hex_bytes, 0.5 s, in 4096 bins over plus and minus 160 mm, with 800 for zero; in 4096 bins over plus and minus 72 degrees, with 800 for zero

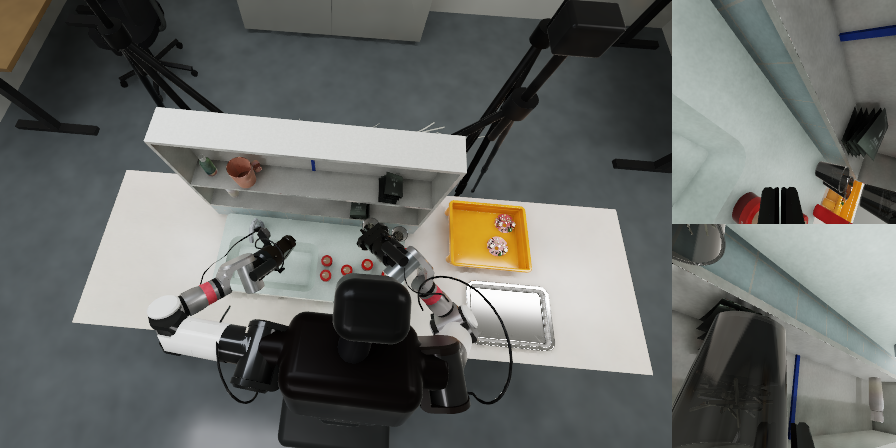R 118 1077 342, -42 64 65, -78 10 -61, 7. L -165 1133 316, 34 61 71, 48 -77 42, 0. Camera 1331, 1 95 32, 100 -1 0

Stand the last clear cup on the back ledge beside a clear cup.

AE68F0C496B47D96E6FFF800800800800800800FFF
